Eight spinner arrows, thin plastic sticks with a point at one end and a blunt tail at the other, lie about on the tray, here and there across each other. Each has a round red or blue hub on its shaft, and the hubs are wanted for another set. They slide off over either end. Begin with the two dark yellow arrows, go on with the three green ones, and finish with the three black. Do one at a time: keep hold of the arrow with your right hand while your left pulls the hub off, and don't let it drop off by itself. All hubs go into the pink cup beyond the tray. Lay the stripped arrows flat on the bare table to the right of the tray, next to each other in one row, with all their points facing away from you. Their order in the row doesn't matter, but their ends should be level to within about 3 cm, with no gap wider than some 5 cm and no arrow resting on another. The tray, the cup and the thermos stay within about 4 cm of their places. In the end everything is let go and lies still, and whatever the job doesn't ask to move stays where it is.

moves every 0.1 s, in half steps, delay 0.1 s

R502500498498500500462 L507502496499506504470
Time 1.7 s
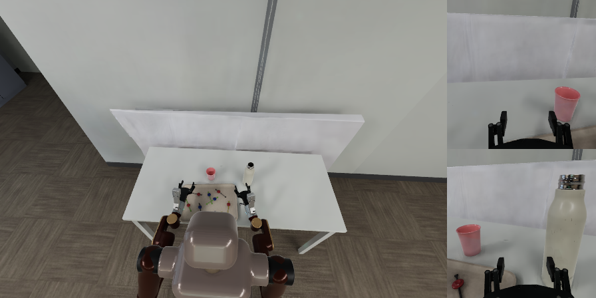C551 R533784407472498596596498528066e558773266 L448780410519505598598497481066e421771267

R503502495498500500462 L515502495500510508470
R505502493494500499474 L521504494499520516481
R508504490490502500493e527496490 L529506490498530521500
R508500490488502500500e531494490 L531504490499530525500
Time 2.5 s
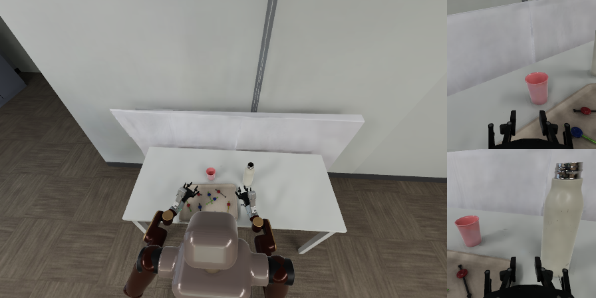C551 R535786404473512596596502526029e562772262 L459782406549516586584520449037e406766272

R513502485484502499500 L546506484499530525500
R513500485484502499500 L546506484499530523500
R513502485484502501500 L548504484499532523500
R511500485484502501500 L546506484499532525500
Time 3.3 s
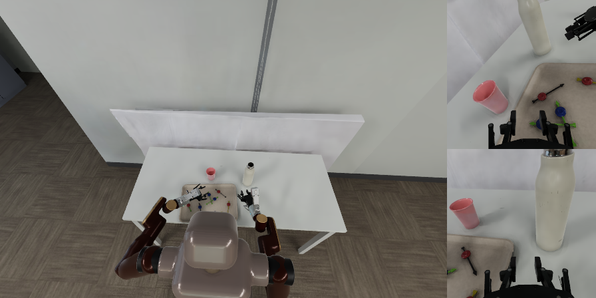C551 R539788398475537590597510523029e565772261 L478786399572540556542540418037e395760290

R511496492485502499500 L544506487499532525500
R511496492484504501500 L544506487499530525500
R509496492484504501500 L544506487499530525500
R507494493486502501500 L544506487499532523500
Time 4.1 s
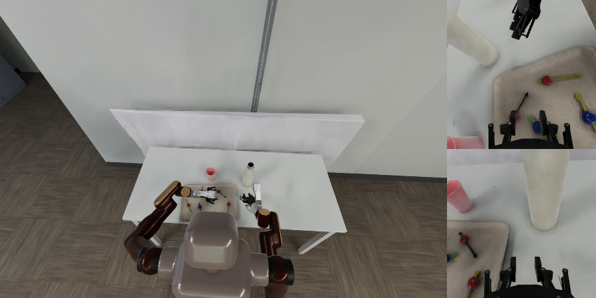C551 R542790393477558578597515517029e563773266 L496790391571567521486543411037e399756316

R505494497484502501500 L545506489499532525500
R505492497486504501500e504502532 L541506490499532525500
R505494497486502501500e552492534 L538506488499532523500e532452577
R507496496485500499500 L531508492499530523500e532444575
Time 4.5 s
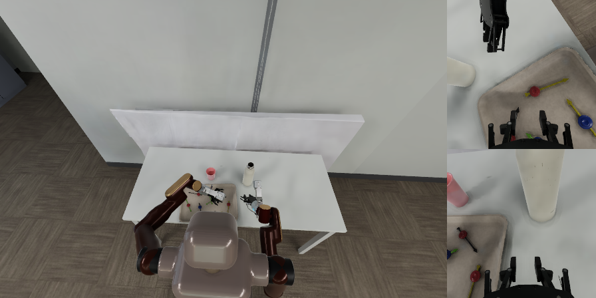C551 R543790391477568570597520513029e566773273 L506792387560580501456535417037e409750331

R512500498483502495500 L524510495501530526500
R507502496483502497500 L525508493499532525500
R508500498485500497500 L524508495499532523500
R508500498483500497500e549478539 L518510498499530525500e550434557
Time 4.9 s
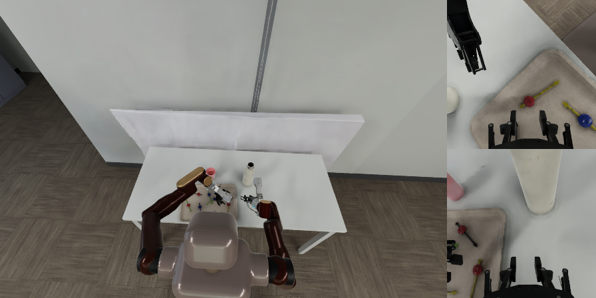C551 R544790389478575562597520509029e578770280 L511794385546588490435526428037e418742343

R510500498483502497500e541478541 L514510497499530525500e551414559
R510500500485502499500 L505512505501532526500
R506500499485502499500 L503512505501530526500
R504498501492502500500e530480525 L501508504501518516500
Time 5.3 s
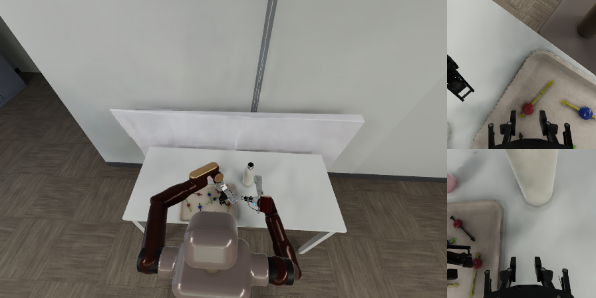C551 R545791388479583552598521506029e584766287 L514796383528594479417512445037e429728353

R503496504494500499500e545470521 L495508507503516516500
R508502498491500498500 L496512503500522518500e560440516
R506500499 L499512504501518514500
R504500499496500501500e539472510 L491514514504508509500
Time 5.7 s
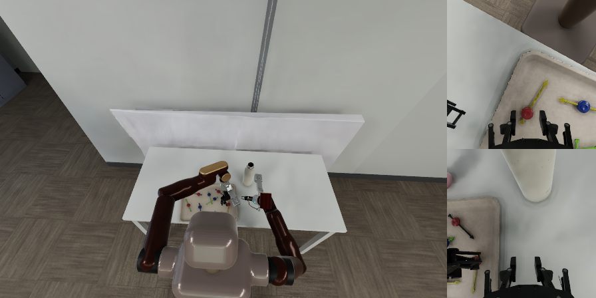C551 R545791388480586548598521504029e590762291 L515798383514596476410503458037e439719357

R504500497e548464513 L495512505
R509500502 L500506500e511480504
Le507480503
L493500506
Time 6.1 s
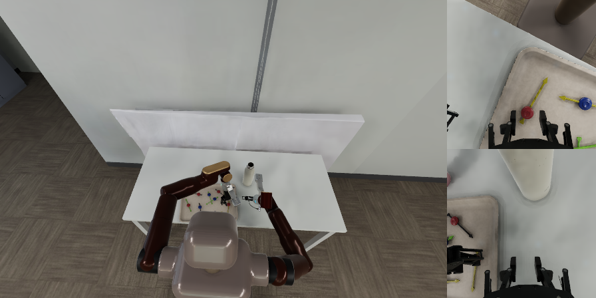C551 R546791387479586546598521504029e595758293 L514800384511596476409501459037e443716357

hold
hold
hold
hold
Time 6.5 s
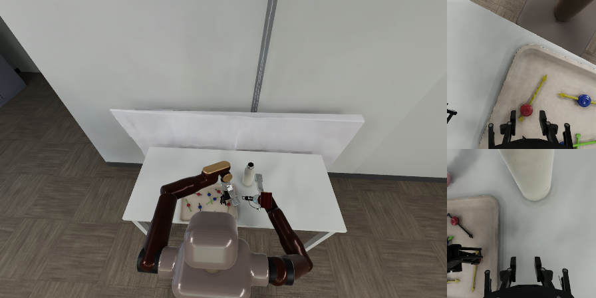C551 R546791388479586546598521504029e595758293 L514800384511597477408501460037e443715357

hold
hold
L500506502505508503500
L501512504511516504500
L504510501511514504500
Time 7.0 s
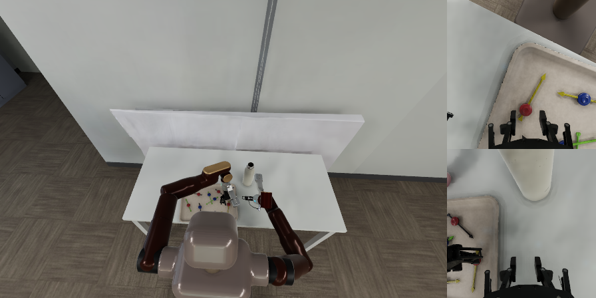C551 R546791388479586546598522504029e595758293 L514801384509597479407501463037e444714357

L502510500509514504500e515472503
L502512502511518504500e519468502
L495510505511514506500
L498510500505506503500
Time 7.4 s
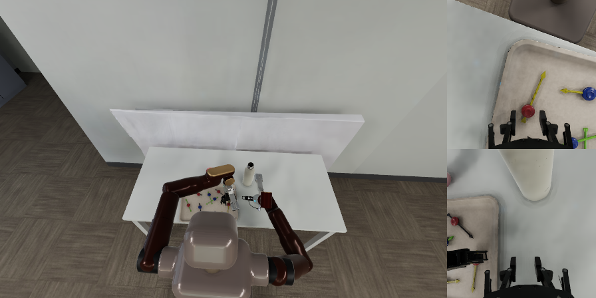C551 R546791388479586546598522504029e595758293 L514803385505599485404501473037e446711357

L502512498
L500512500
L500510498e510490500
L502508500e510486500
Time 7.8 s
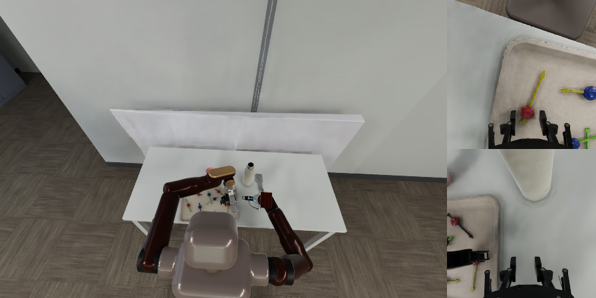C551 R546791388479586546598522504029e595758293 L514805384505599486403501474037e447710357

L498506502
L498506502
L500506500
L502508500
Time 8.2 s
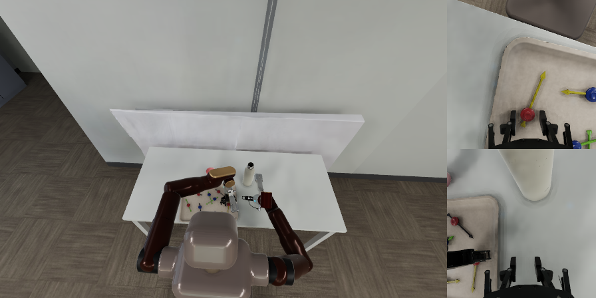C551 R546791388479586546598522504029e595758293 L514806385504599486403500474037e448709357

L502510498
L500508498
L500508498
L500510500e508494498
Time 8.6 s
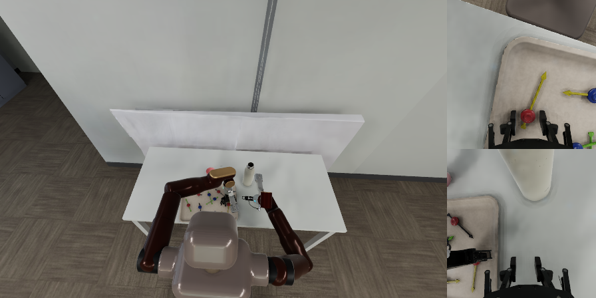C551 R546791388479586546598522504029e595758293 L514807385504599486403500474037e449710357

L500500500
hold
L500498498
hold
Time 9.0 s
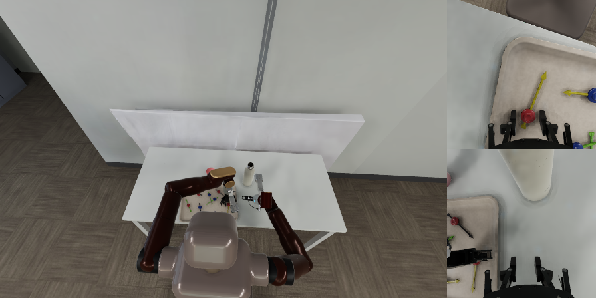C551 R546791388479586546598522504029e595758293 L514807385504599486403500475037e449709357

hold
hold
hold
L502500498500498500473
L501500496500500500473
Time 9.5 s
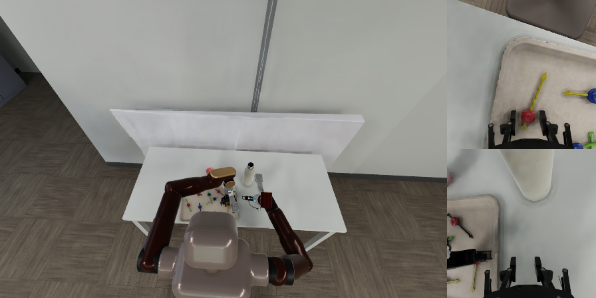C551 R546791388479586546598522504029e596758293 L514807384504599486403500474027e449708357

Re519484504 L501500496500500498483
Re519484504 L500500498500500500487
L500490500500500500487
L502478502500500500487
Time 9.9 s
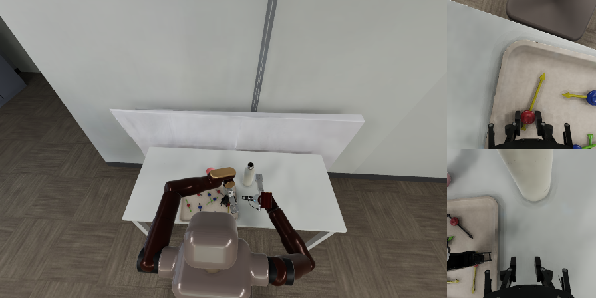C551 R546791388479586546598521504029e598756293 L514806384504599486403500475023e448708357

Re530470508 L500476502500492500490
Re539462510 L498482502500484500490
R504498499 L492486502500474498490
L488486502500464498490
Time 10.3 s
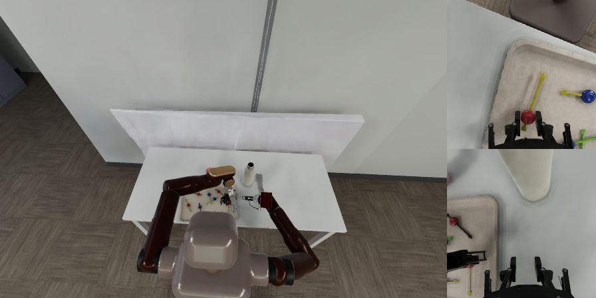C551 R546791388480586546598521504029e601753294 L514803384505599486406500466023e446706358

Re529466510 L483488506500462500490
Re535460511 L482490504500462500490
R506500501 L478492504500462500490
L475492505500462498490e465484499
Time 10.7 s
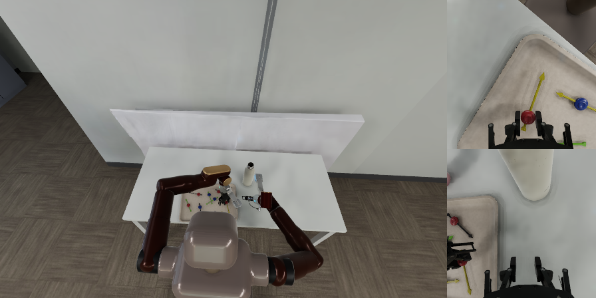C551 R546791388479586546598521504029e604749295 L509801385508599488419500441023e439704358

L475492507500462498490e465484499
Re520472510 L467496511500462502490
R492498502498506502500e515476513 L471498506500462500490
R486498503498510502500 L473496506500462500490
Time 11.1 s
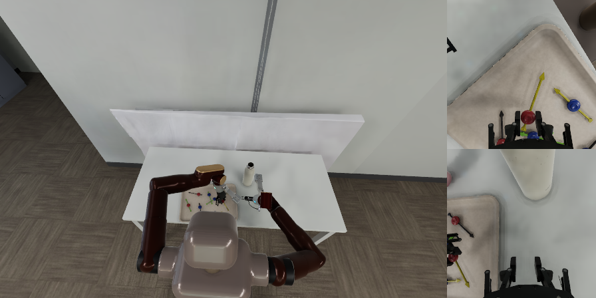C551 R546791388480586546598522502029e605748296 L503800387512599491442500418023e431702358

R472498502496518511500 L473494506500462500490
R464498501493526518500 L473494506500462500490
R458498503492532520500 L473496506500462500490
R451498502492532520500e483504526 L475498505500462498490
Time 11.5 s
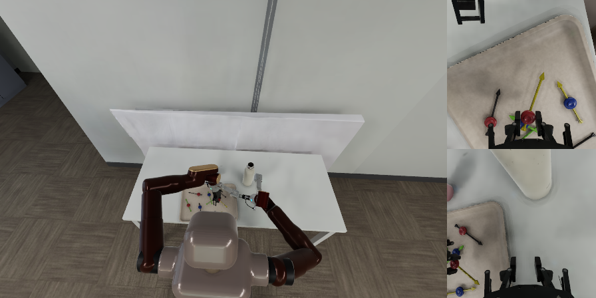C551 R540790388480586547595530487029e602750299 L497799389513599495465500406023e424703357

R445498503492532520500e486498531 L476498503500462498490
R448496507493532518500 L476498503500462500490
R444498505492532520500 L478498502500464500490
R446500505492532520500 L480498502500462498490
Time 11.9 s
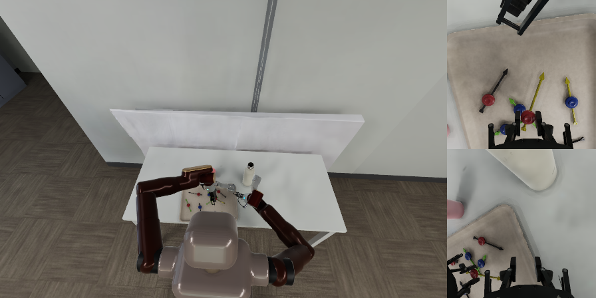C551 R529789389478586547583541463029e597752304 L491799390514599499493500400023e417706355

R445500503491534518500e478500533 L482498502500462498490
R445500503491534518500e483492536 L484498501498462498490
R448498507493532518500 L486496501498462498490
R448500507493532518500 L486496501500462498490
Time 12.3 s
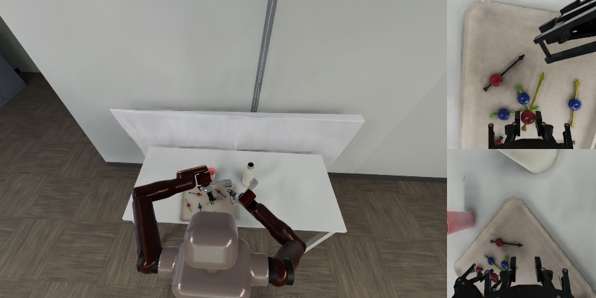C551 R518788390478585547564549442029e590755310 L487798391514599503522500402023e411712352

R450500506493532518500e478492533 L486496501500462500490
R455498507493532518500 L479496506501462504490e489476498
R461500508493532518500 L479494506502464502490
R465506507491534518500e478498521 L483494506502468502490
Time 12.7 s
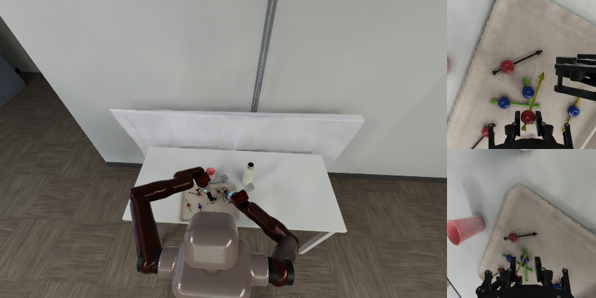C551 R508787391477584548541553426029e583756315 L484797391512599506548499413023e408710351

R473510506493528514500e488490523 L489490498500480500490e491478498
R477506509496522511500 L489486498500490498490e492458500
R480510510499512506500 L487482498
R486516509e498484521 L495484495
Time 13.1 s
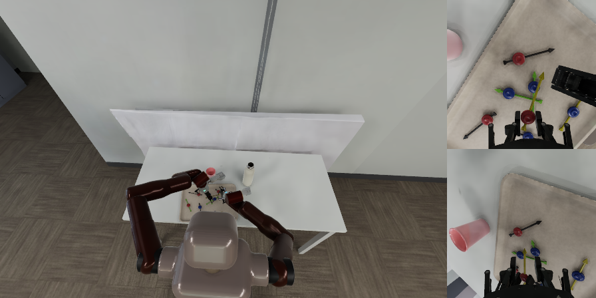C551 R500788392475584548521553418029e579755318 L481795391512599508560499420023e406706350

R492518510e507478523 L503486493e505462503
R502510512501504496500 L499490496e507456505
R502512510 L498494500
R502514510
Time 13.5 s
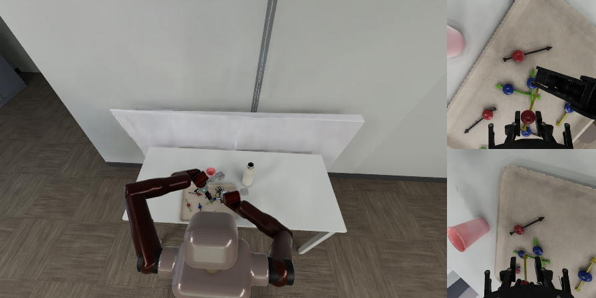C551 R498790393476584548520553417029e578754321 L481793390512599508560499420023e407700351

R504516511e506490509
R504516509e506490509 Le513464503
R508510509 Le513464503
R509508504 L495498503
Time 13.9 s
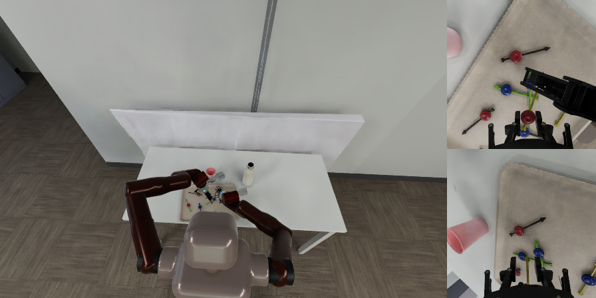C551 R497792395476584548520553418029e577753321 L482793390512599508560499420023e408698351

R507504505
R509504504
R509504502
R507504503
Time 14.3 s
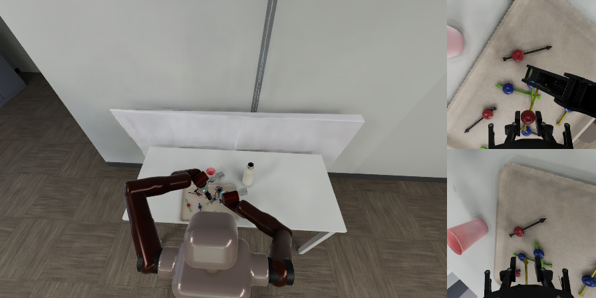C551 R497792395476584548520553417029e577753321 L481793390512599508560499420023e408697351

R505502503
R505502503
R504502501
hold
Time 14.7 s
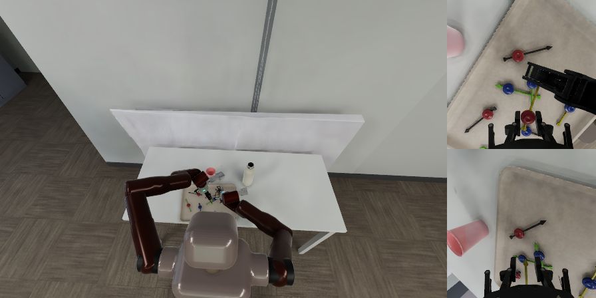C551 R498793395477584549520553418029e578753322 L481793390512599508560499420023e408696351

hold
hold
R498506502
R497510505
R496512501
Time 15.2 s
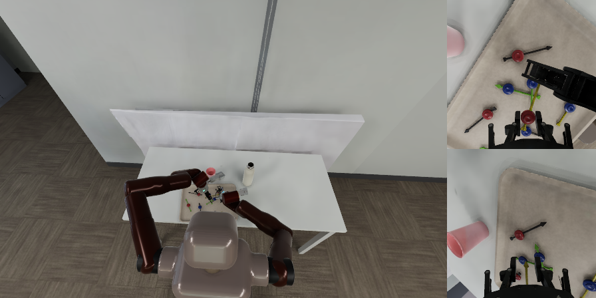C551 R498793396477584549520553418029e578753322 L481793390512599508560499420023e408696351

R494512501
R494514501
R496510501
R497506496
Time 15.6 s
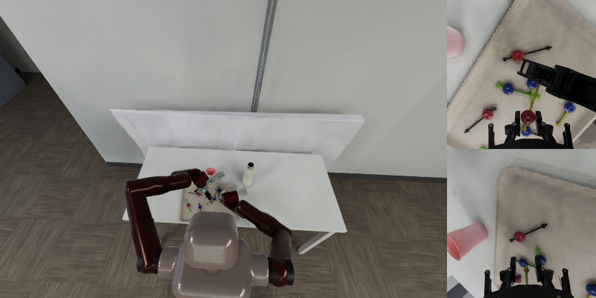C551 R497795397477584549520553418029e577754321 L481793390512599508560499420023e408696351

R498502498
R498502498
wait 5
R500500500500500500472
R500500500500500500471
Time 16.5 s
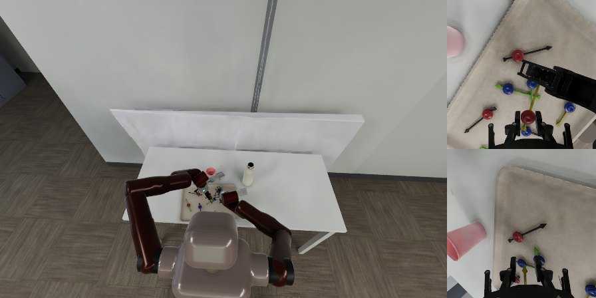C551 R497796396477584549520553418023e576754321 L481793390512599508560499420023e408696351

R500500500500500500484
hold
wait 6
L480498494
L461496488
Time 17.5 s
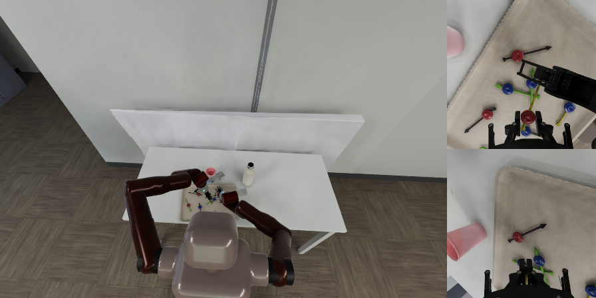C551 R497796396477584549520553418003e576754321 L481793390512599508560499420023e407696351

L444496485
R513504505 L434498485e462472473
R534508507501500494498 L439498510501500506490e480468484
R528502496501492496498 L474488534
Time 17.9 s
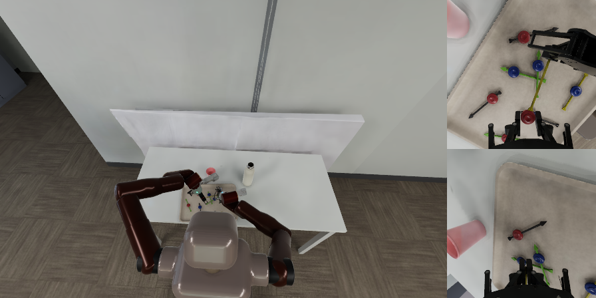C551 R497796396477584548521553418003e577754321 L472792387512599508560499420023e401693347

R533498489501480494498 L497484556505500495490
R538500486502470489498 L511484563505502493490
R552498487503466487498 L518484566506502491490e527484513
R558496484503464487498 L520486565506504489490e529484512
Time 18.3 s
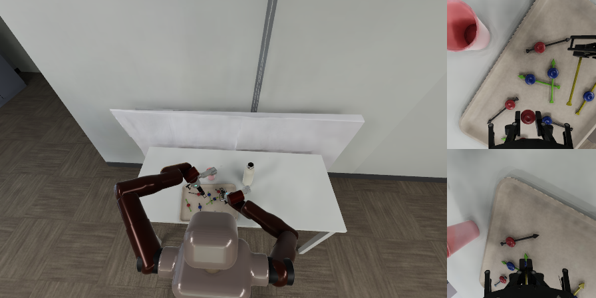C551 R504796393474586545538552423003e585751319 L472789398516598510558499419023e403691347

R562496485503464487498e551484471 L512486569508504490490
R562496483503464487498e547486468 L516486568508502490490
R561500481502466487498 L517490564508502490490
R561500479502466487498 L519488563508504490490
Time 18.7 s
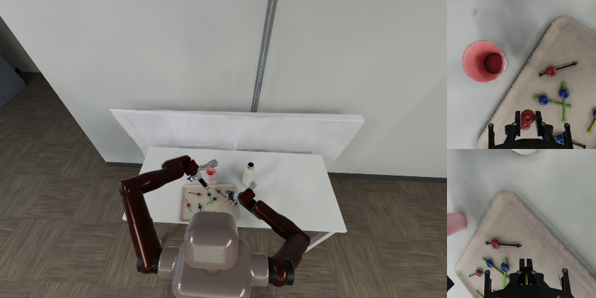C551 R517796390471588539562548438003e596747314 L476786411524596515555499417023e408690350

R562498483503464487498 L519488563506504489490
R562496483503464487498 L518488566506502489490
R556500486503464487498e530478477 L513494563508502490490
R550504486503464487498e523482481 L514496558508504490490
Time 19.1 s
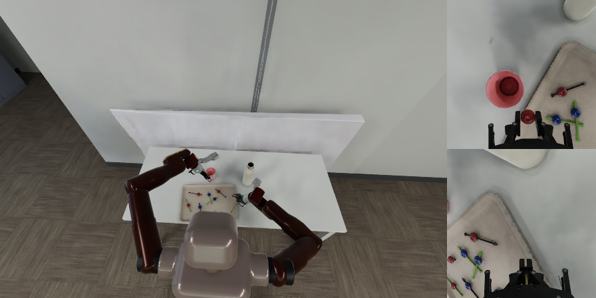C551 R530797386470590532580542458003e605740309 L480783424533592519552499415023e413692353

R543510489502466487498 L512504551506504491490
R539512490502466487498 L509508545506502491490
R522506496503480493498 L503508524503500493490
R518508496502480491498 L502512518503502495490
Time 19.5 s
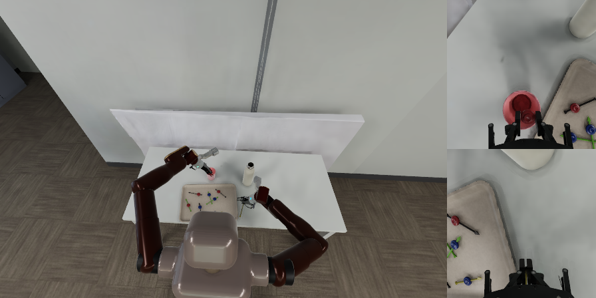C551 R538799383471592526592535480003e608737307 L483783434540589523550499414023e419696355

R515512495502470489498 L506516519503502495490
R512510500500480492498 L503514514
R508510500501488494498 L499516506502500498490
R504512499501486496498 L501516506e498522500
